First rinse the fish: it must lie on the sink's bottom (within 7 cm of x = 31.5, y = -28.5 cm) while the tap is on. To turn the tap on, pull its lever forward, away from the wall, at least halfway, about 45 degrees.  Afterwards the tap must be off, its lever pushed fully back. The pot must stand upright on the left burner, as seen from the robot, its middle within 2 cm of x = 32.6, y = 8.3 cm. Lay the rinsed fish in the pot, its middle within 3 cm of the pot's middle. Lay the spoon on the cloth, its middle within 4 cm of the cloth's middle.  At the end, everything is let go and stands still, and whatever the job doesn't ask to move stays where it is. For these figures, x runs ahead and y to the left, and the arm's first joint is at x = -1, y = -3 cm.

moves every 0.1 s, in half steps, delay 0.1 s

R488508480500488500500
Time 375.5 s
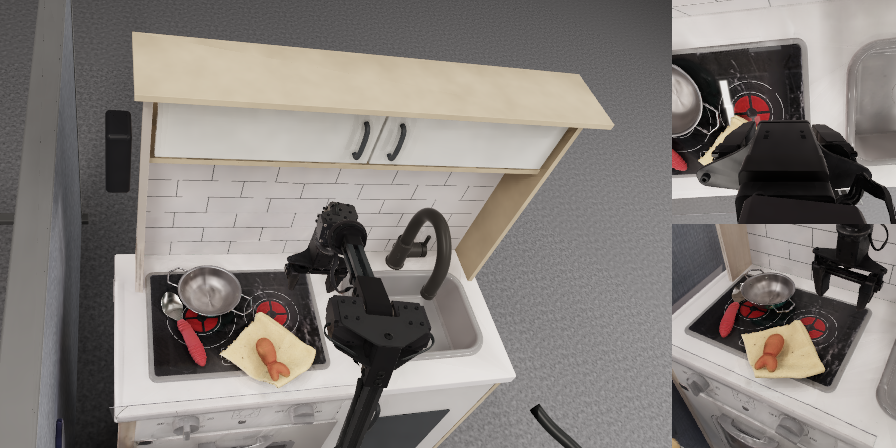C547 R541702396498600499401498489056

R478510455501476498500
R463516426500462497495
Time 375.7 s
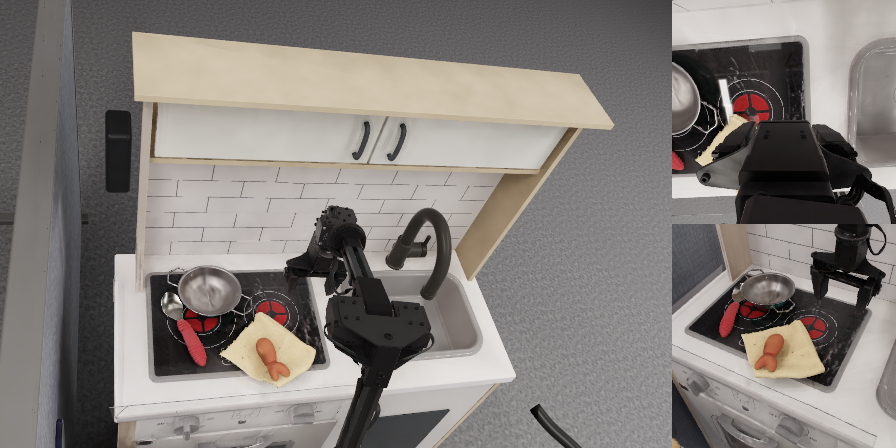C547 R540705392498600497402498483056

R449516412504452498495
R451516416504460498500
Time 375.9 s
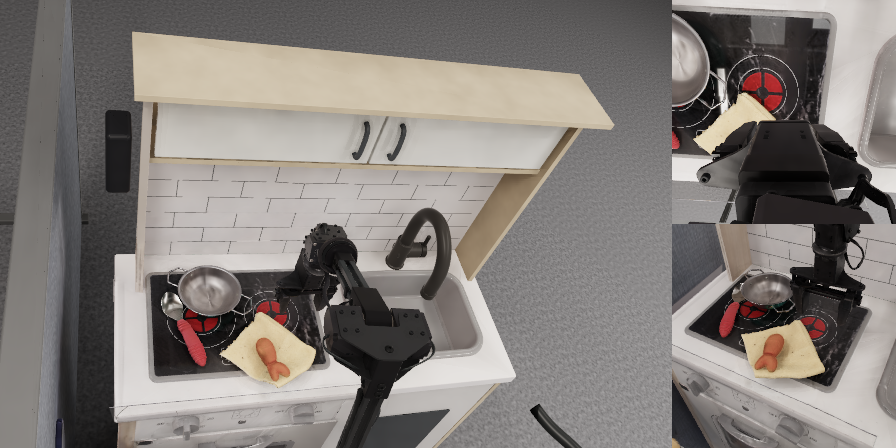C547 R535708384498600498406498467052

R458514425503472497500
R470508449503482497500
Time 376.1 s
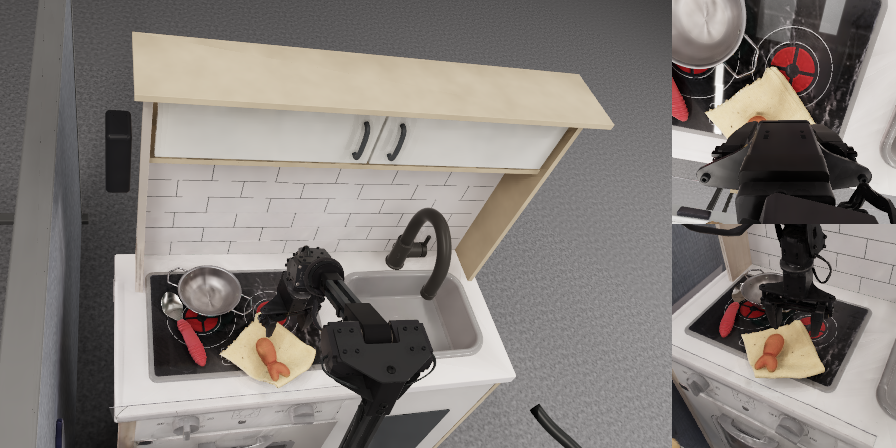C547 R531710376499600499409498459052

R480506465501492498500
R490500484
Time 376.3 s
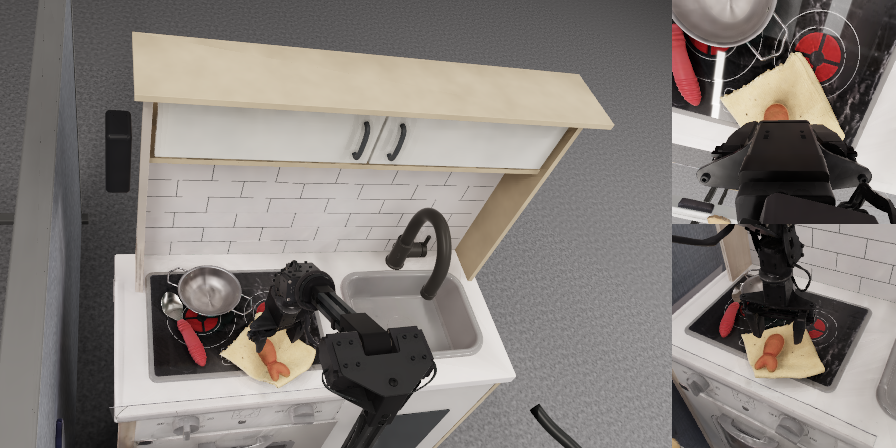C547 R529711373499600499411498455052

R496496492
R501494496
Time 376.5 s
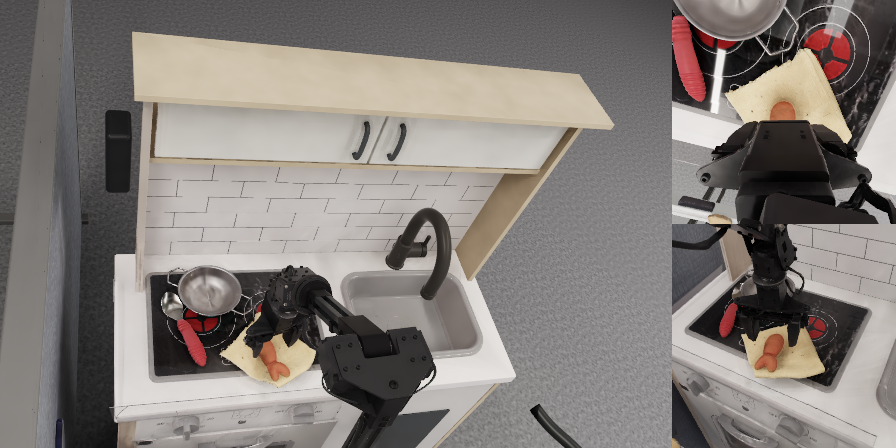C547 R529711372499600498411498454052

R501494496
R500494497
R500494497
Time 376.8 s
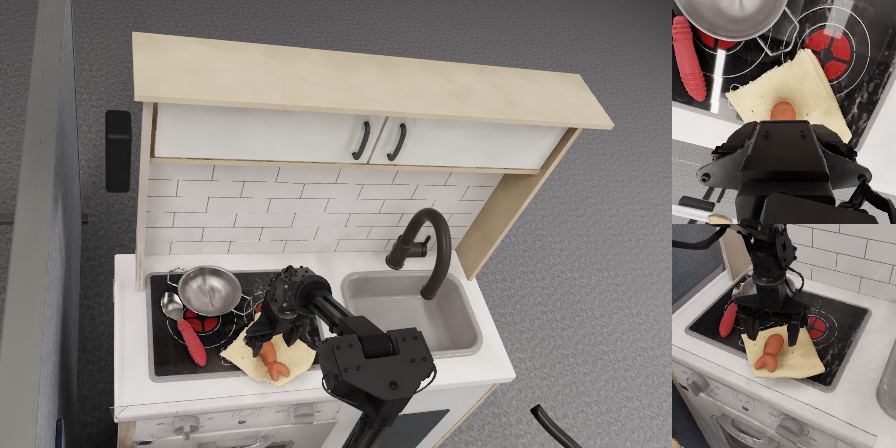C547 R528711372499600499411498454052

R501496498
hold
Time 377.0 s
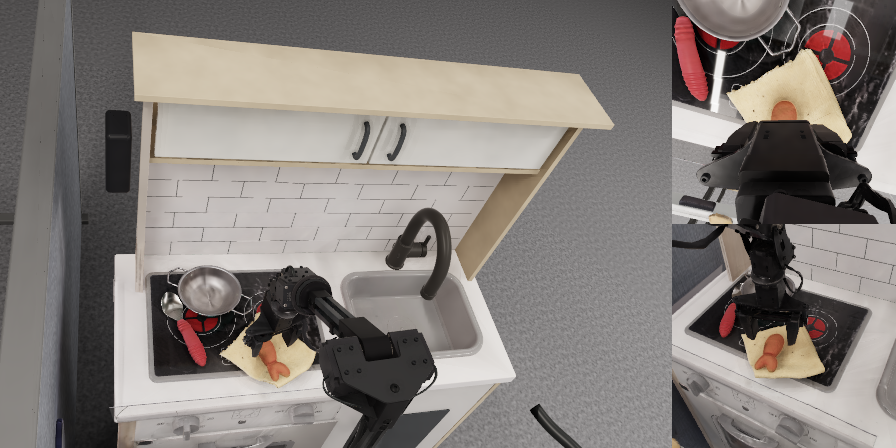C547 R528711372499600499411499454052

hold
hold
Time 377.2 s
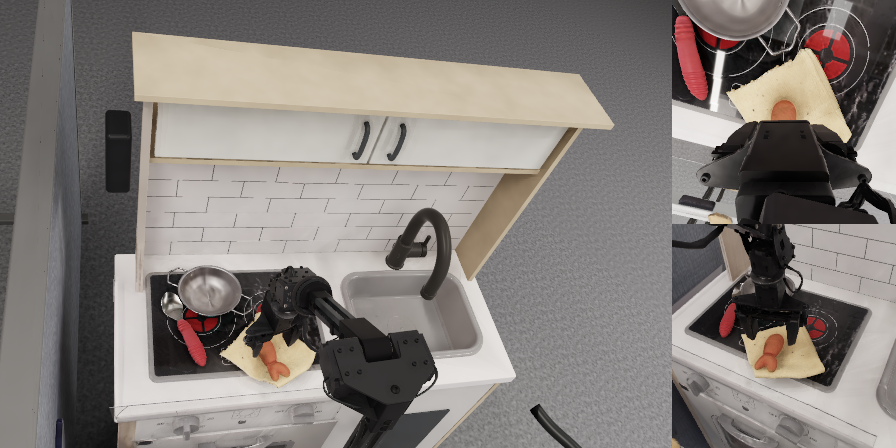C547 R528710372499600499411499454052

R500522500
R501544498
R500546497
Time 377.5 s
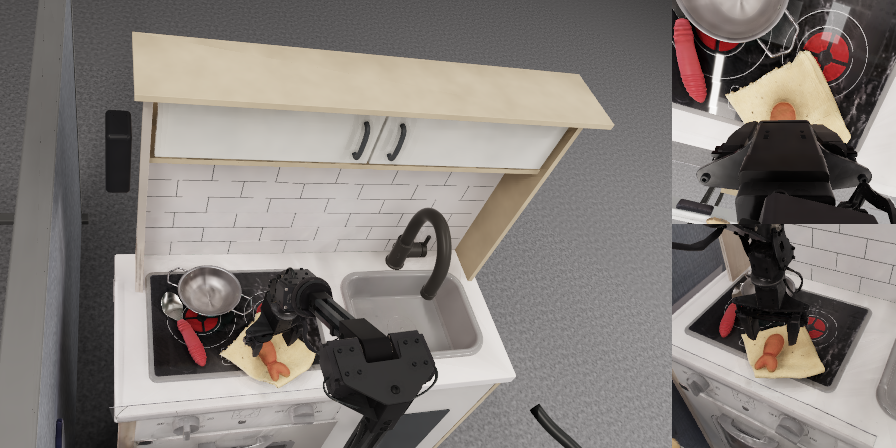C547 R528713373498600503411500454052

R501542496
R500526497497500500460
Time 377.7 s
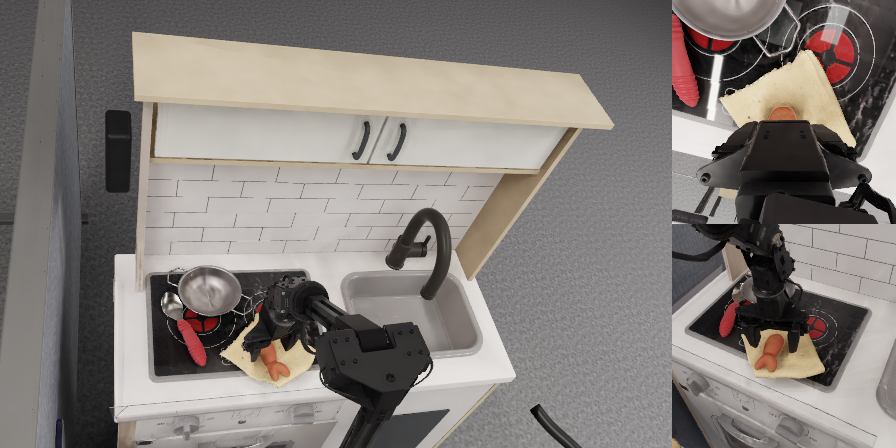C547 R528717372499600502411500453052

R500512497497500500460
R500504500498500499463
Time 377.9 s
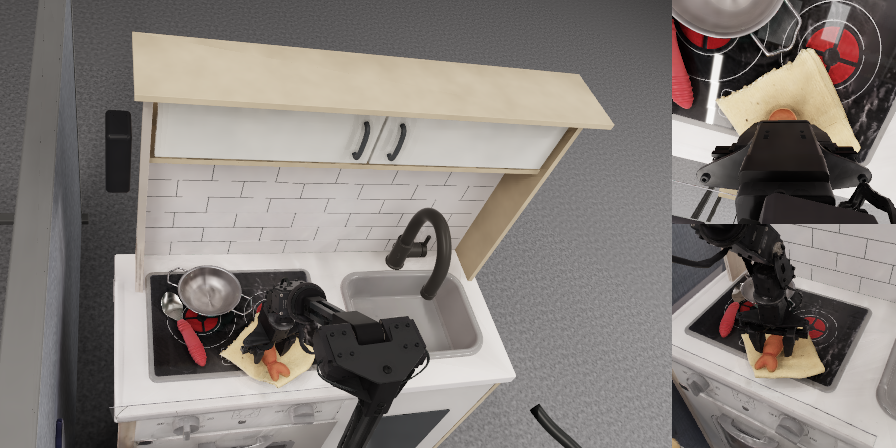C547 R529718372499600501411500453018

R500504500500500500482
R498504499500500500483
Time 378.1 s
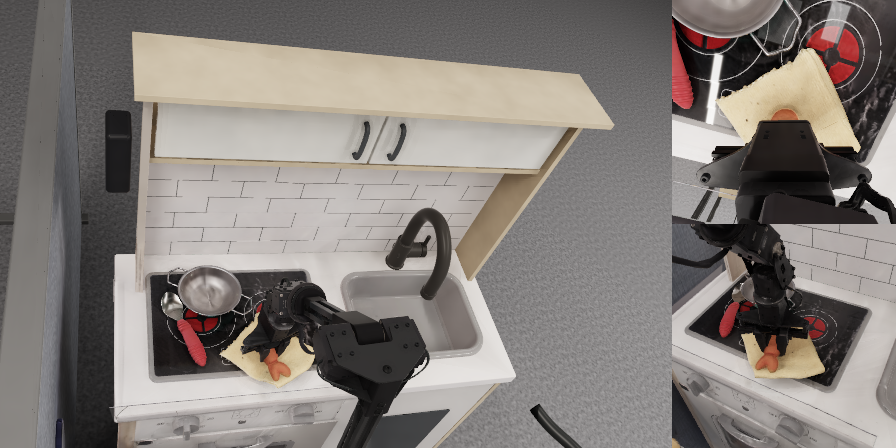C547 R528718372499600502411500454017

R501504498498500499483
R500502500500500500483
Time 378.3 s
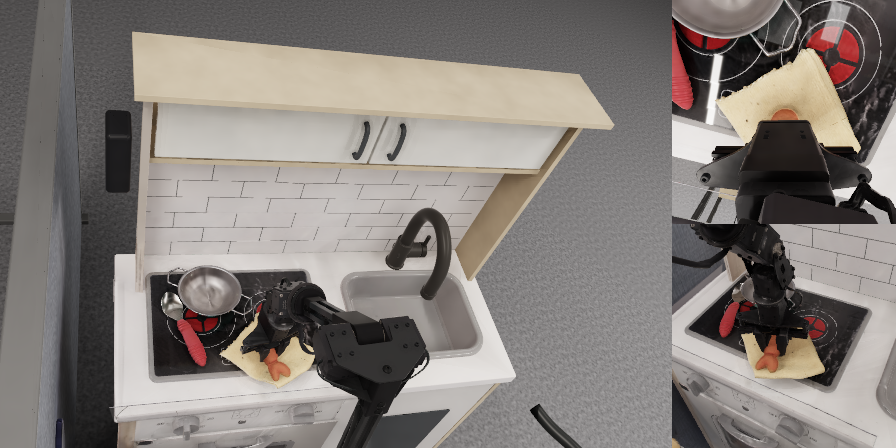C547 R528718372499600501411500454017

R500504497
hold
hold
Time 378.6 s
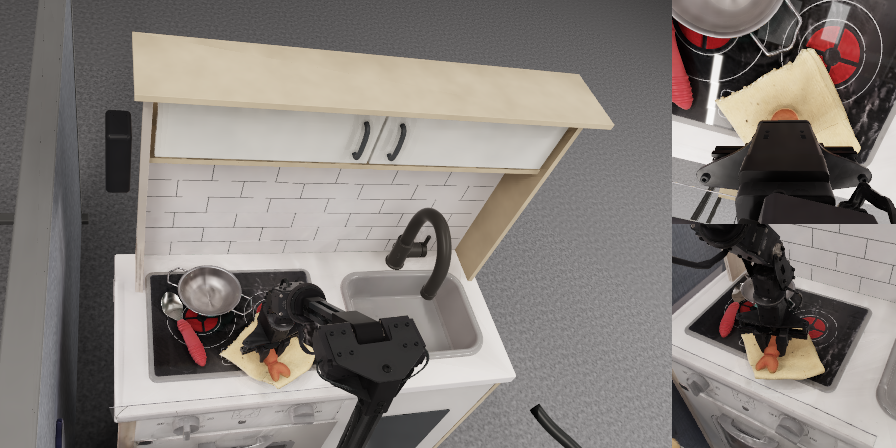C547 R528718372499600502411500454017

hold
R500476500
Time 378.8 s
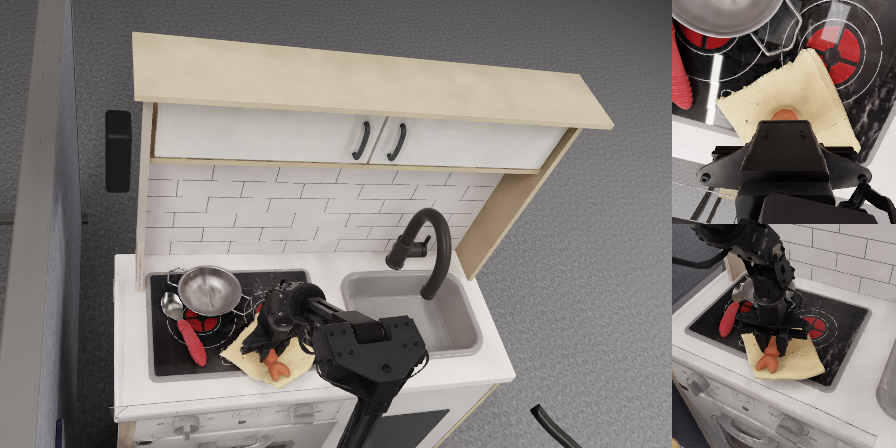C547 R528718372499600502411500454017

R500452500
R517442511503510500490
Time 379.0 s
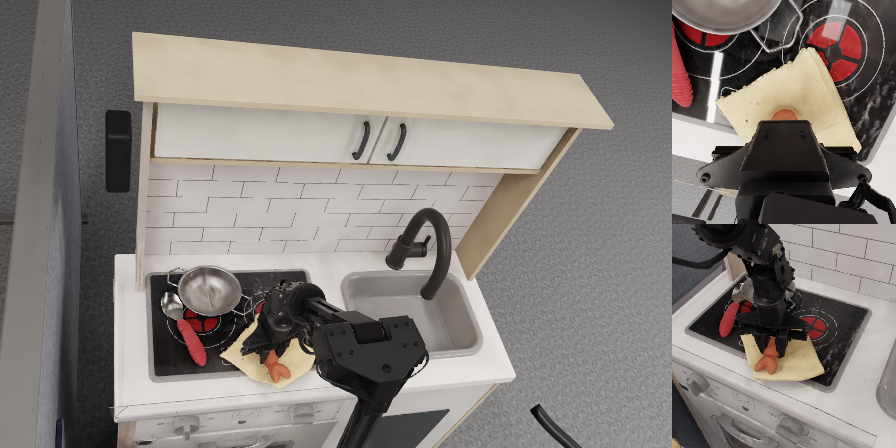C547 R529717370500600497411499454017

R533436526508520499490
R559462539513534498490
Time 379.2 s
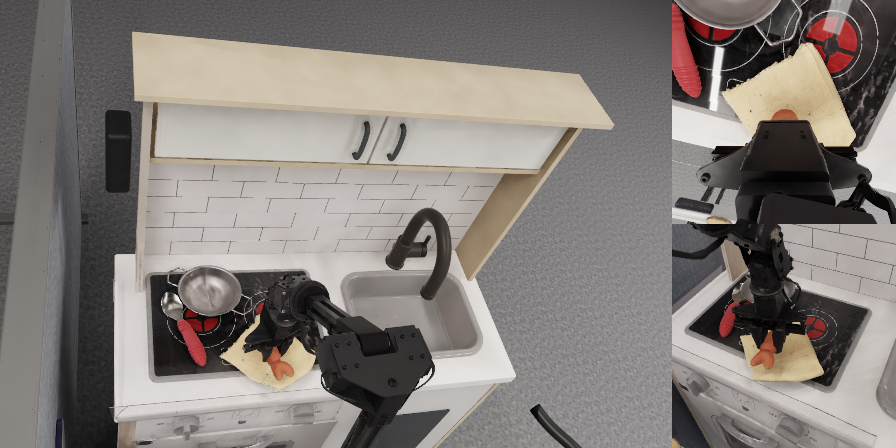C547 R530711371500600499409500458017

R582490549515546497490
R592502549514552496490
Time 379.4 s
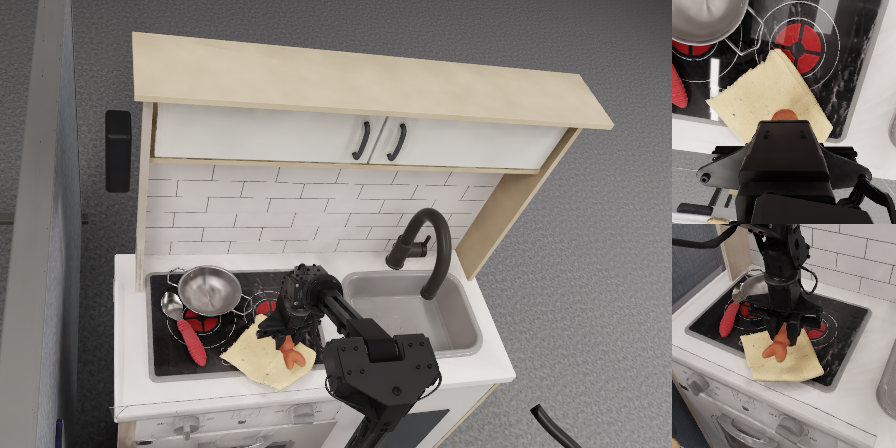C547 R537709376502600504404503472017

R594502551515552495490
R593508548514550496490
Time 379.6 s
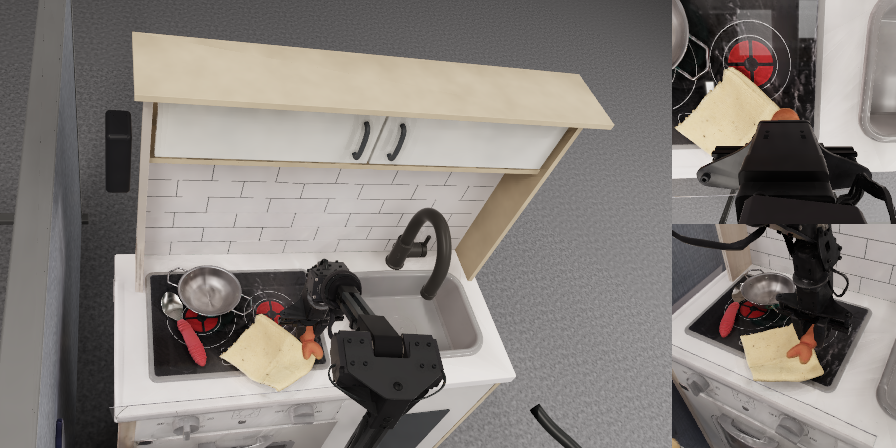C547 R546710381505600508401506490017

R593508548513552498490
R595508546513552498490
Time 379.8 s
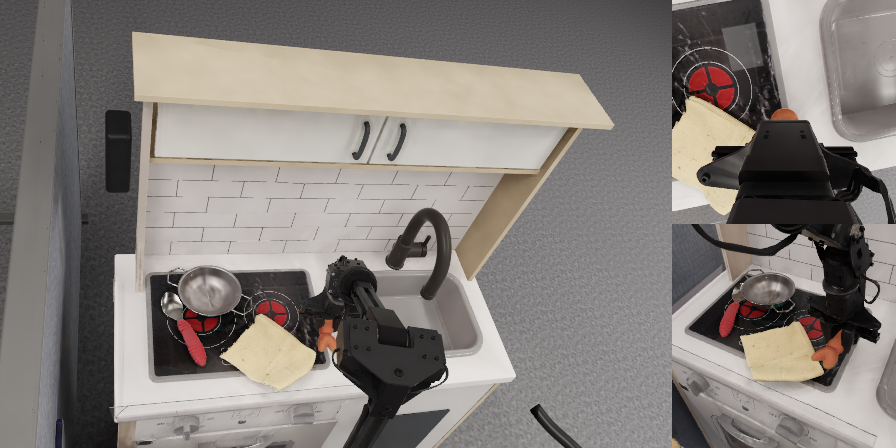C547 R554711386507599512401506508017

R595508546514550496490
R593510545512550495490
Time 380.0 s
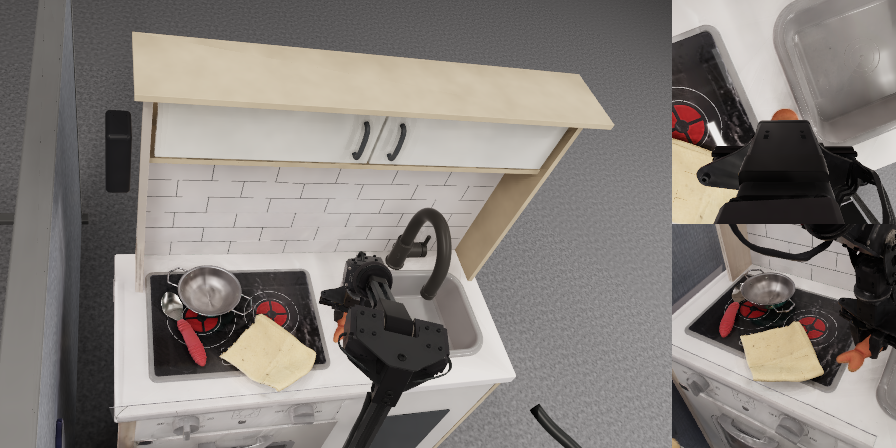C547 R563711391511598515404507526017

R590514542511550496490
R577534539508536496490
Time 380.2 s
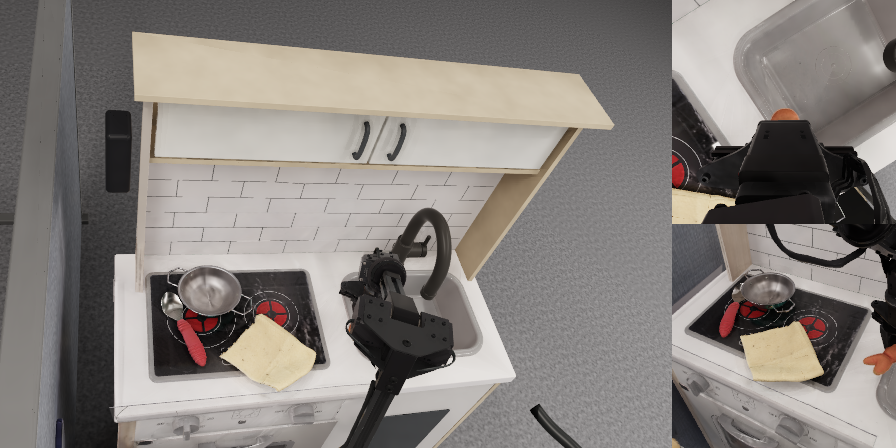C547 R571713396515597516410507543017

R565554532505524497490
R544574522503514500490
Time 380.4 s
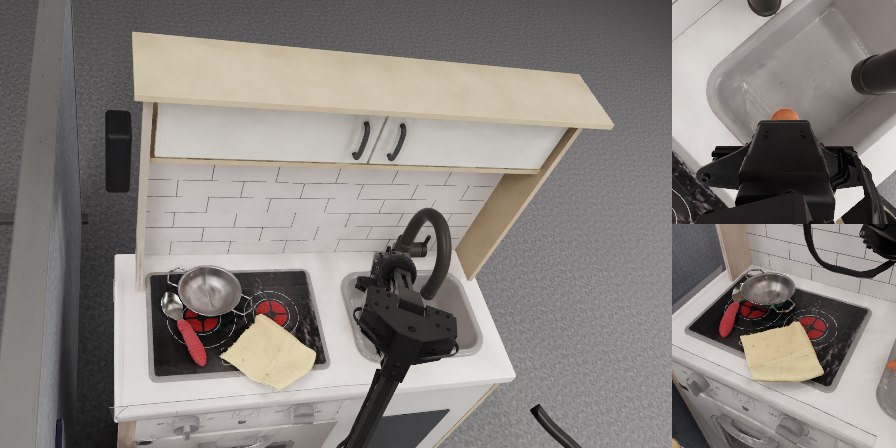C547 R577718400518597517414507551017

R533584517
R525578511
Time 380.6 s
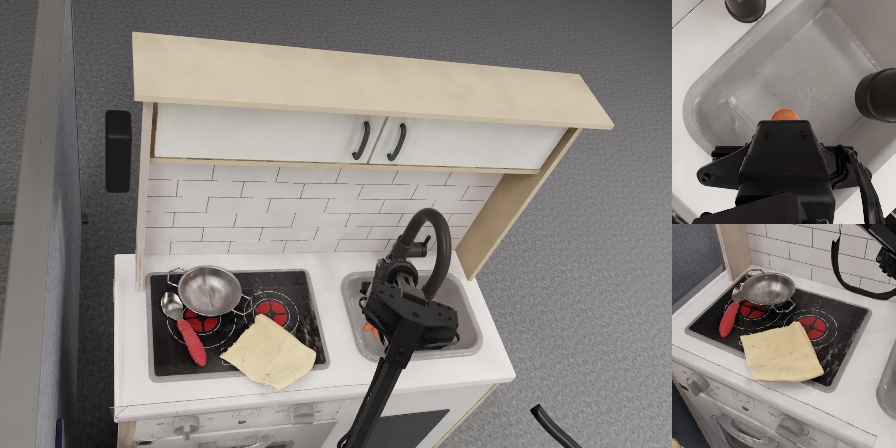C547 R580726401518597518415507552017

R521566510
R518544507
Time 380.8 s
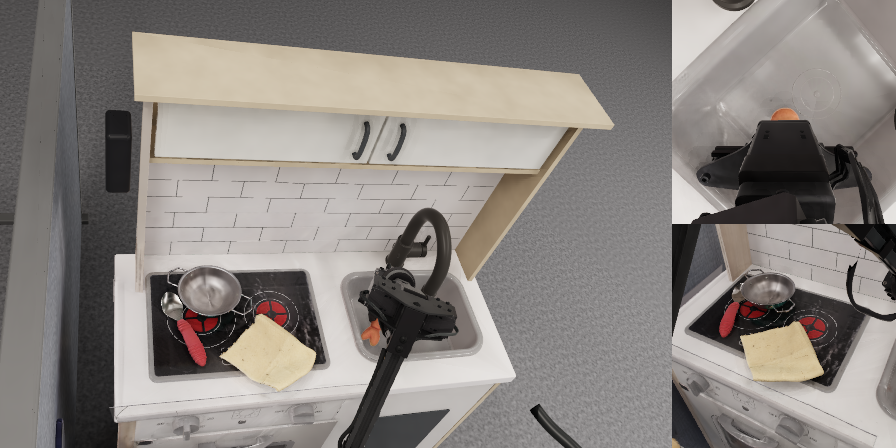C547 R581733402518597517415507552017

R513530506
R510512506501502498523
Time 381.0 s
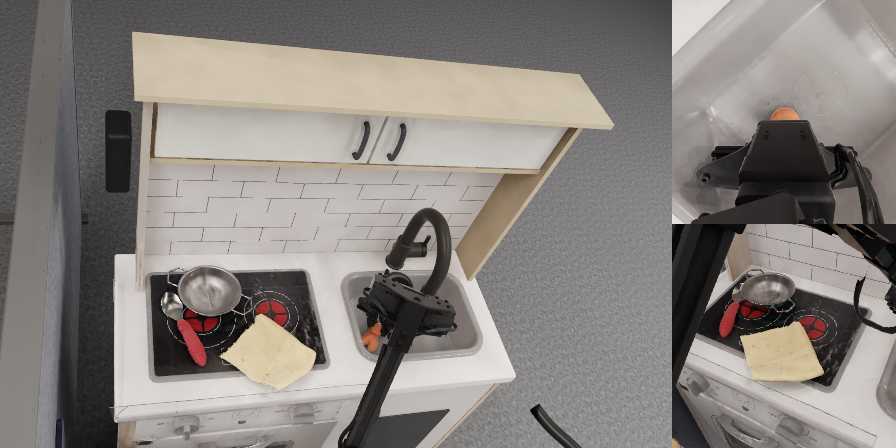C547 R582737403518597517415507552017

R509502505501502498523
R507498504503502500517
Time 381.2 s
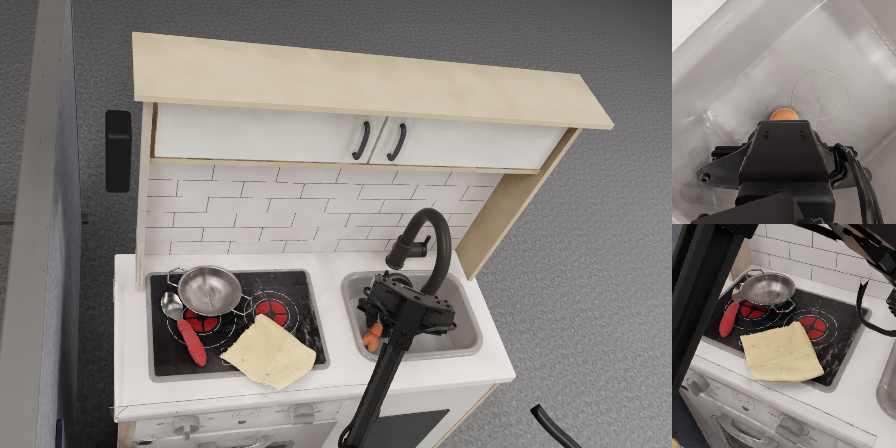C547 R583737403519597517415507553037

R504500501
R503498503
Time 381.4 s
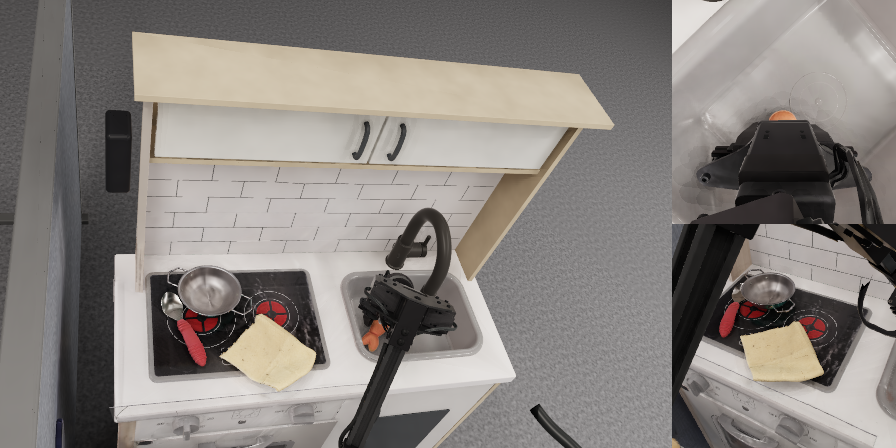C547 R583737403519597517415507553039

R503498503
R503500500
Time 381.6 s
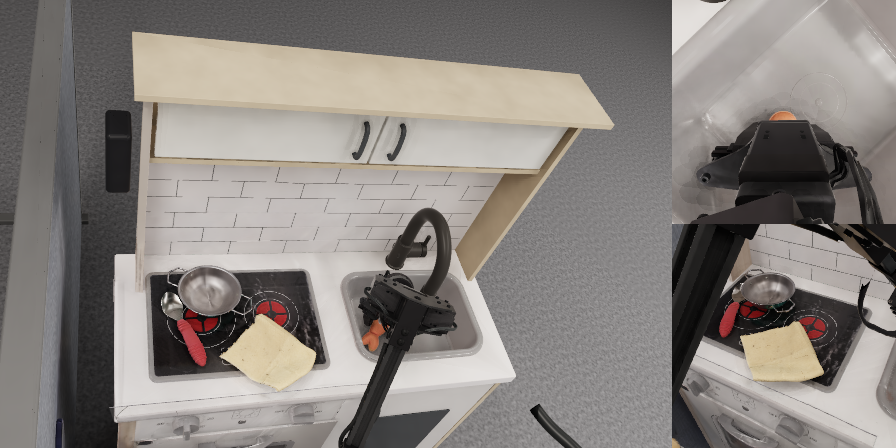C547 R583737403519597517415507553039

R504498501
hold
R497476497
R492454491
R485424477497500503500
R480402465496502505500
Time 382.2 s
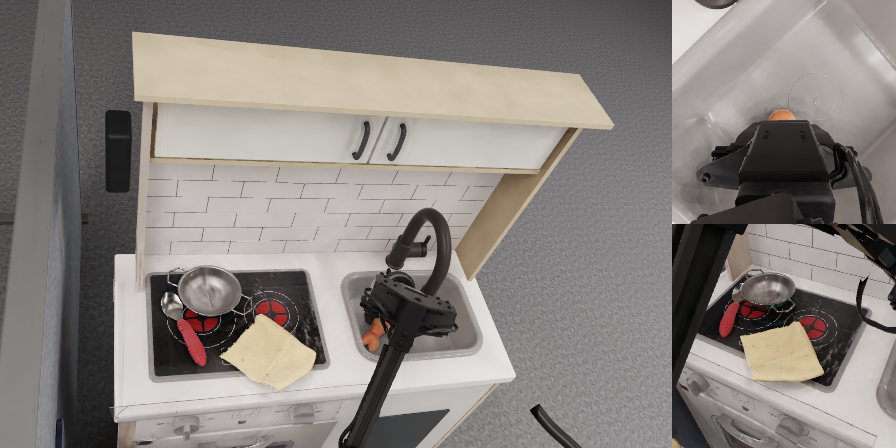C547 R582731401518597516416506555039

R495416441488508514489
R513440417479512522489
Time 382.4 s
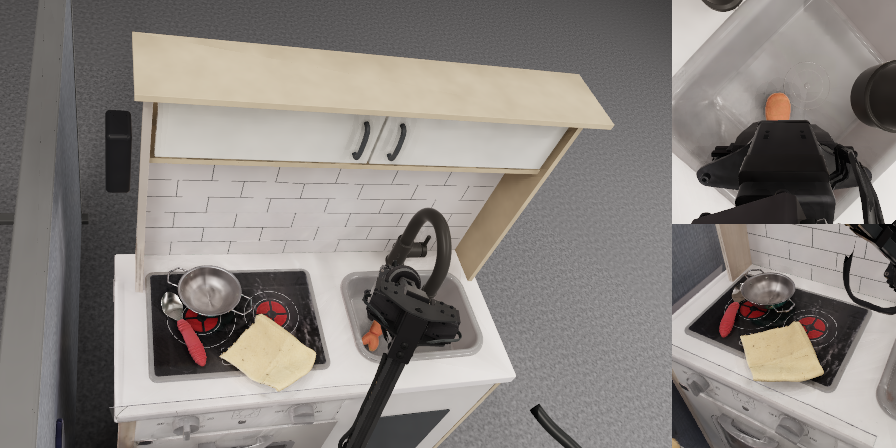C547 R580723396514598511417505555034

R556464424481518529491
R590476443486522532500
